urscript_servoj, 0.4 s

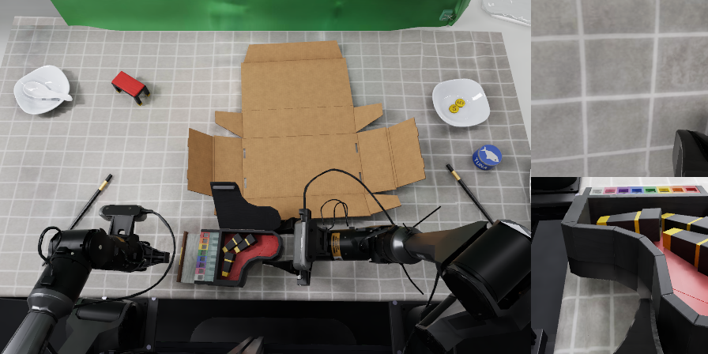R joints 38 98 -19 -56 -55 14, 137 6 64, 3 90 -43, 100 -4 -1, 55. L joints -6 53 -21 -12 57 4, 114 253 52, 7 -16 -98, -5 -99 16, 0. Camera 2 2 856, 34 2 -94, 2 -100 -2
servoj([0.6684, 1.7031, -0.3343, -0.9745, -0.9625, 0.2445]) # right
rq_move(114) # right
servoj([-0.1121, 0.9176, -0.3656, -0.2030, 1.0036, 0.0667]) # left
rq_move(255) # left

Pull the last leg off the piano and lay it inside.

servoj([0.6645, 1.7831, -0.3012, -0.9226, -1.0212, 0.1484]) # right
rq_move(152) # right
servoj([-0.1191, 0.9464, -0.3160, -0.2353, 0.8985, 0.0887]) # left
